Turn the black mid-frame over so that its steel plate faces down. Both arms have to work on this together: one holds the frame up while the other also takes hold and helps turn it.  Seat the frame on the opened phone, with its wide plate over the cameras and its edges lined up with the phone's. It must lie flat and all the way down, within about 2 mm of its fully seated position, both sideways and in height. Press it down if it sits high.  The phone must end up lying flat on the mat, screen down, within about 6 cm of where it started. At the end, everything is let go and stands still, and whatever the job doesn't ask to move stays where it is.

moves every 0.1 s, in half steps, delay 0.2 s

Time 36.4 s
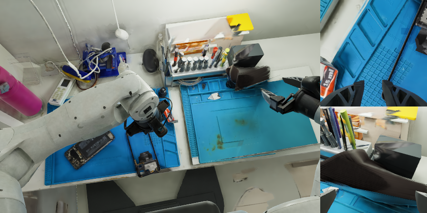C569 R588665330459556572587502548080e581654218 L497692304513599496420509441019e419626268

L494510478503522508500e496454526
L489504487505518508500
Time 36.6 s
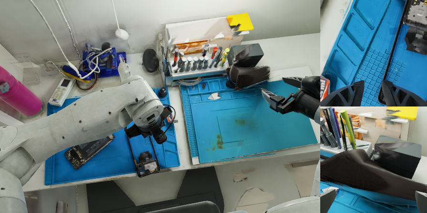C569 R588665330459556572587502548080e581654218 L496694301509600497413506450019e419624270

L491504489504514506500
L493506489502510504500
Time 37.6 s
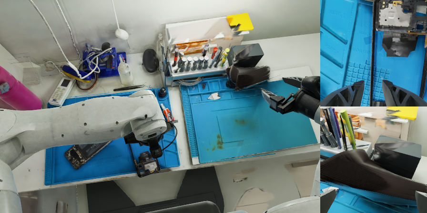C569 R588665330459556572587502548080e581654218 L494697296500600499405500468019e419614275

hold
hold
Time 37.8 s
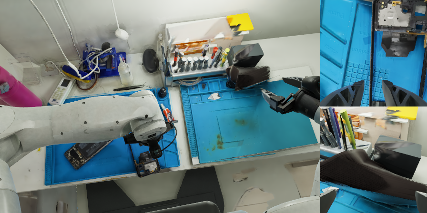C569 R588665330459556572587502548080e581654218 L493697296500600500405500469019e420611276

L507514492
L511530483
L509540481
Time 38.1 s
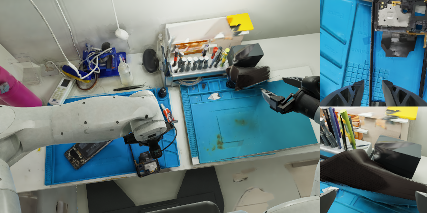C569 R588665330459556572587502548080e581654218 L494697296500600500405500469019e420611276

L505538488498502500500e514502507
L502530494e512496507
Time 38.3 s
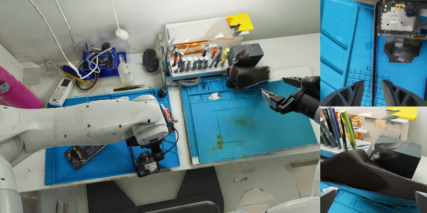C569 R588665330459556572587502548080e581654218 L495700294500600500405500469019e421613277

L496516500
L498512502
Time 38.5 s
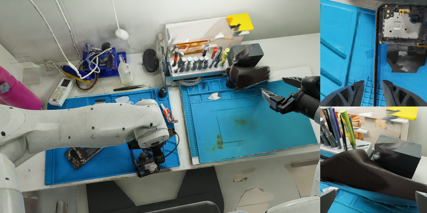C569 R588665330459556572587502548080e581654218 L496704293501600499405500470019e422613277

L500516502
L500516498
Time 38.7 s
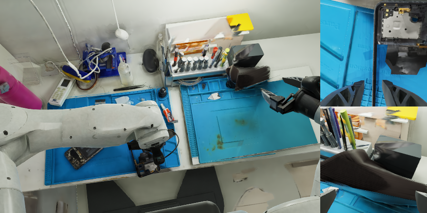C569 R588665330459556572587502548080e581654218 L495705293500600500405500470019e423613277

L500514498
L500512498
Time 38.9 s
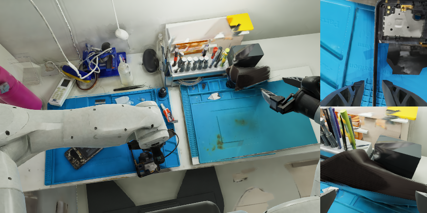C569 R588665330459556572587502548080e581654218 L495706293500600500405500470019e423614277

L500512498e506496504
L500514498e508496505
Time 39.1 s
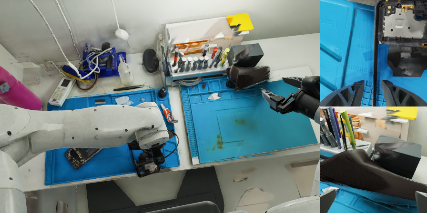C569 R588665330459556572587502548080e581654218 L495707293500600500405500470019e423614277

L498510502
L498504502
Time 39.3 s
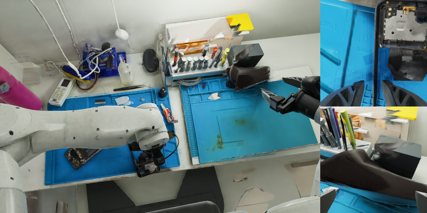C569 R588665330459556572587502548080e581654218 L496708292501600499405500470019e424614277

hold
hold
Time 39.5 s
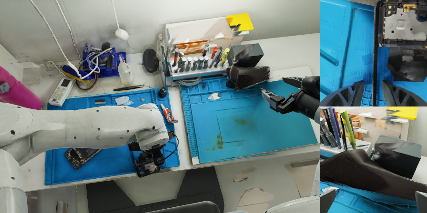C569 R588665330459556572587502548080e581654218 L495709293500600500405500470019e424614278

hold
L498502500
L498504500
L498502500500500500481
L498502500500500500481
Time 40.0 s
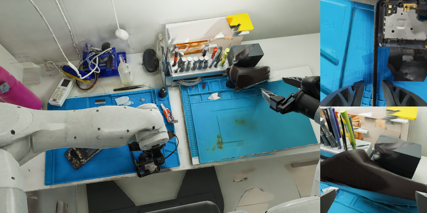C569 R588665330459556572587502548080e581654218 L495710293500600500405500470019e424614278

L498502500500500500493
hold
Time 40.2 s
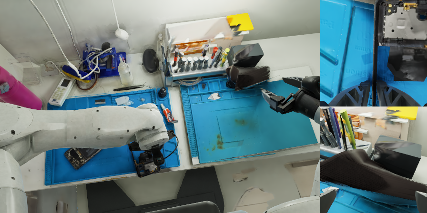C569 R588665330459556572587502548080e581654218 L495710293500600500405500470007e424614278

hold
hold
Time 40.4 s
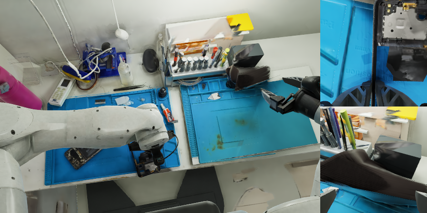C569 R588665330459556572587502548080e581654218 L495710293500600500405500470003e424614278

R475476490501494508500 L514460499494494498497
R451452479501488518500 L532418498488486493497
R451450479503484520500e525484484 L543408509485480485497
R459458481503484520500e531480482 L539424513481478483497
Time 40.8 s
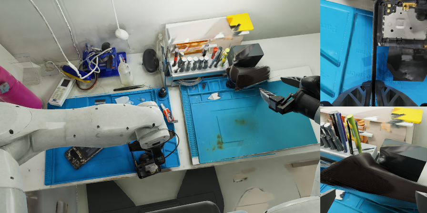C569 R584662329454554570586506551080e581654218 L497705292501600496406499466003e424613278

R469472480499486518492 L529438518479474485497
R471474484501486520492 L529444518479474485497
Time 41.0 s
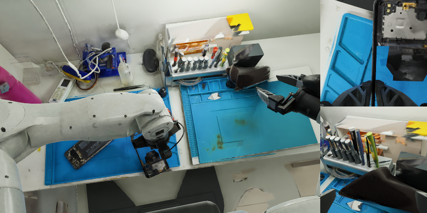C569 R579656327446548569582512556080e583653217 L501696292507599489409502460003e423611278

R473472488503486522488 L525450520479474485497e496486502
R475470490503486522492e529482492 L525456518479474485497e496486502
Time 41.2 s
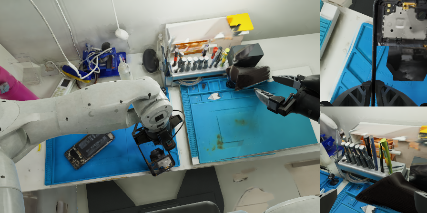C569 R575653325439545565577518561075e585652216 L504690293514597482413504451003e423610278

R480482493503490518489e533476484 L517462521485478487497
R487504489497490512493 L513470517487482489497
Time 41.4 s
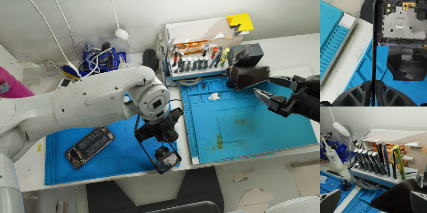C569 R572650324432538562572524565067e586651216 L507686294521594475418504443003e422609278

R487506489497492512500 L513474513487482491497
R490502495499494508500 L509482509490488493497
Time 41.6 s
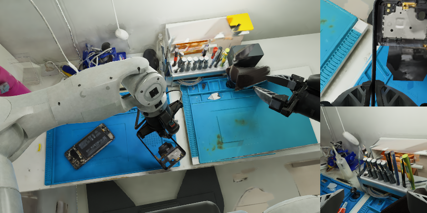C569 R571648323428534561569526567062e588649215 L509683295526593473421504438003e422609278

R488500495501494510493e519484489 L510482507490488493497e498486502
R484498495503492514493e523480488 L511478509487486491497e496486502
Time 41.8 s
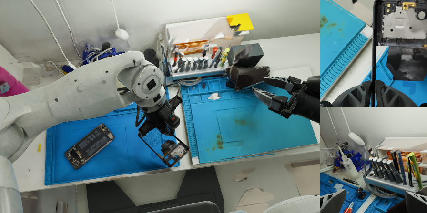C569 R569649322425531558565530569059e589649215 L510680297532590470426504433003e422609278

R487508489499492512500 L509476517489484491497
R492506493497494508500 L507482513492488493497
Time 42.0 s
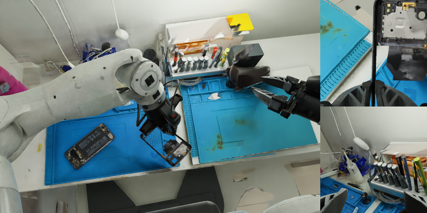C569 R568647322422527557563531571056e590648215 L512678296535588468428503430003e421609278

R490502493499494510493 L507482509490488493497
R486500495501492514493e512490497 L511478509487484491497
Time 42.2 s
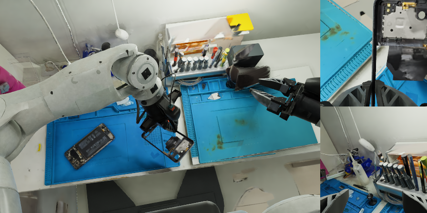C569 R566648321419523554559535573053e591647214 L512676298540585466433502426003e421608278

R484500495501492516500e516486495 L511476513487482491497
R492506493497496508500 L507484509492490493497e496492500
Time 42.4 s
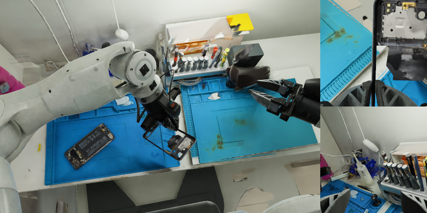C569 R565648320418521553557536574050e592647214 L513674299542584465435501424003e421608278

R490504493499496508493 L507482511490490493497e496490502
R486500493501494512493 L507478515489484491497
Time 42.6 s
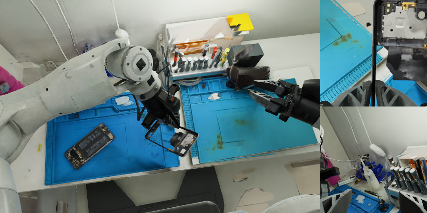C569 R563648320415515550552539576047e593645214 L515672300548580464441499420003e420609278

R484500493501492516495e512490501 L511474517487482491497
R490500497501494510500e520484499 L507484509490490493497
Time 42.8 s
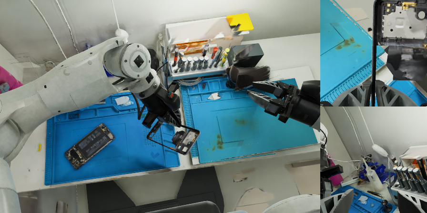C569 R563648319414514549550540576044e593645214 L515670300550578463443498418003e420608278

R492506495497494508493 L507484509492490493497
R488502493499494512493 L511478511489484491497
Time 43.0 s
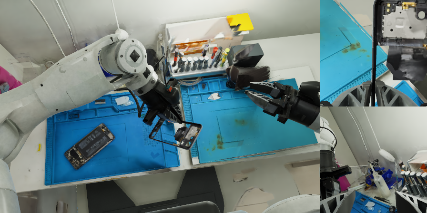C569 R561647319412507547545543579040e594645214 L516668302556574463449496414004e419609277

R484500493501494514500 L511474517487482489497
R490500497501496510500e514488501 L505484510490488493497
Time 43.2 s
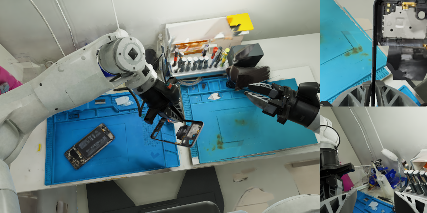C569 R560648318411504545542545579035e595644214 L517666303559571463452494413004e419609277

R490498497501496510493e518484501 L505484510490488493497
R489504491499492510493 L509478513489486491497
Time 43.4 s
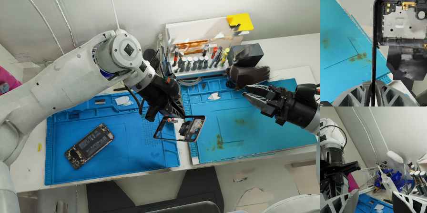C569 R559648317410501543539546580033e595645214 L518664304563568463456492411004e419610276

R485504491499492514500 L509474517487482489497
R490500497499496510500 L505482510490488493497
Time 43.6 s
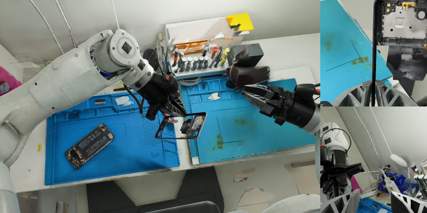C569 R557648317409496541535547581029e597643215 L519662305567565463460489409004e418611276

R484488495501494516493e510492505 L507478515489484491497
R479476491503492522493e512492507 L514464523483476487497
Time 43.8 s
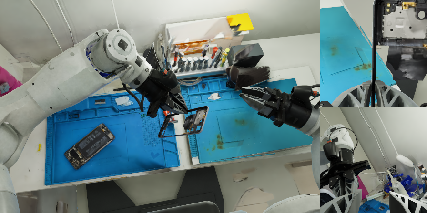C569 R556648316408492539531549582027e596643215 L520660307571561465465487407004e418612275

R477480488501490522495 L512458527479472485497
R475474488500490524500 L512458527479472485497
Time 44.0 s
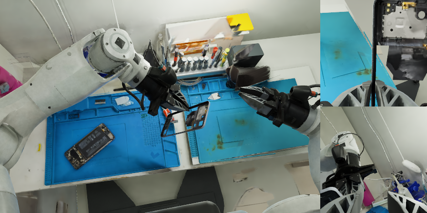C569 R554646315408485537525550583022e597643216 L521657308575557467471483406004e417613274

R473472490500490524500 L510458529481472485497
R473470488502490524500e498504506 L510456527481474485497
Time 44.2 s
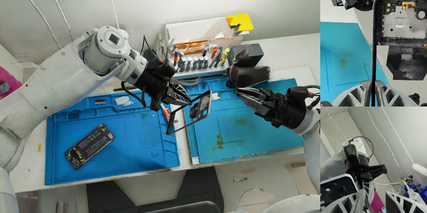C569 R552643314408478533518552584020e597643217 L522653311581550471480477405004e416615273

R473468488502492526500e498502504 L510454529481474485497
R471472488500492524500 L510452531481472485497
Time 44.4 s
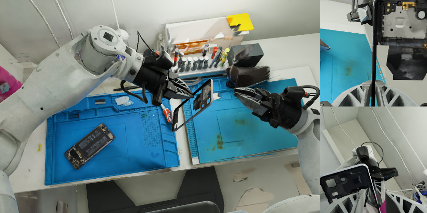C569 R549640313410469530510553584019e596645217 L524648315587544476488471405004e415617271

R469468488500492524500 L508450531481472485497
R467466486500492526500 L506450530481472485497
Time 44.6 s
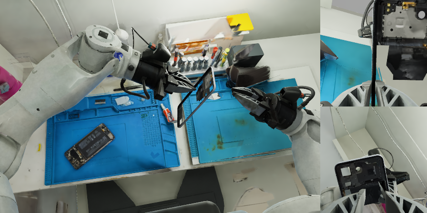C569 R546637311412461527503553585019e595645218 L525644318591538482496465406004e415619270

R467464484502492528500 L506448532481472485497
R465462484502492528500e486510499 L506446534481472485497
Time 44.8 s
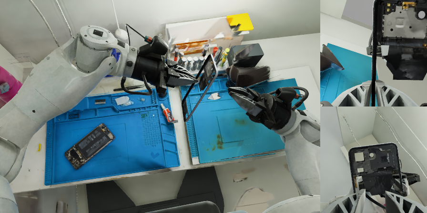C569 R543634310415454525496553585019e593647218 L525639322594532490504458409004e414621268

R478476493501496516500e498502500 L503466520489484491497
R492494497 L502486500
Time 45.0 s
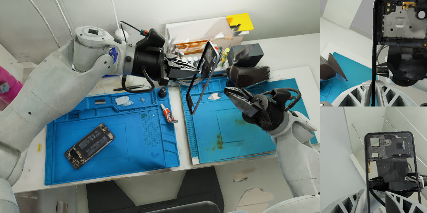C569 R540631309420445523488552585019e591649218 L526634326596527498512451413004e414623267

L502496496
L502496498
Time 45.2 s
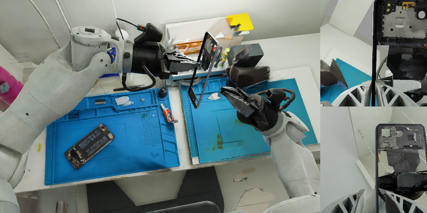C569 R538629308422442521485551585019e590649218 L526631327597525502515449415004e414625266

hold
hold
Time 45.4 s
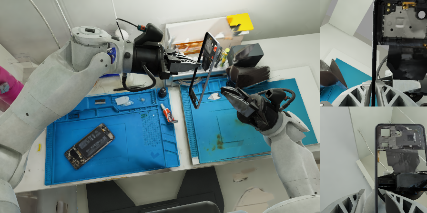C569 R538629308422442521485551585019e590649218 L526631327597524502514448416003e414625266

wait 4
R477482510498500502500
R454464521
R455460515
R467466508
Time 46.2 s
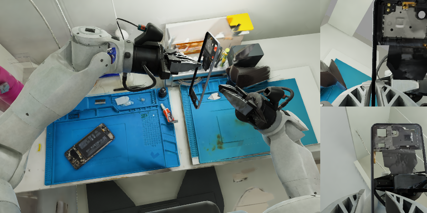C569 R537628309422442523486553584019e590649218 L526631327597524502514448416003e414625266

R478478504
R484484503
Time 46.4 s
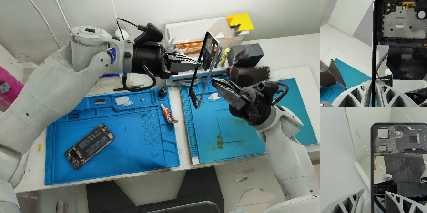C569 R532624311422442523485552584019e589650219 L526631327597524501514448416003e414625266

R492492501500498502481
R496496500500498500481
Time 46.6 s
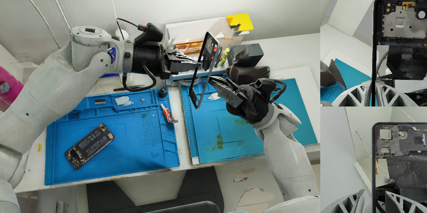C569 R529621311422442522485552584019e588651220 L526631327597524501514448416003e414625266

R498500500500500500494
hold
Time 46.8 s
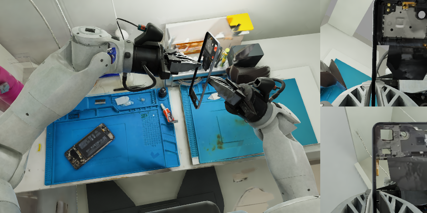C569 R528621312422441522485552584005e588651220 L526631327597524501514448416004e414625266

hold
hold
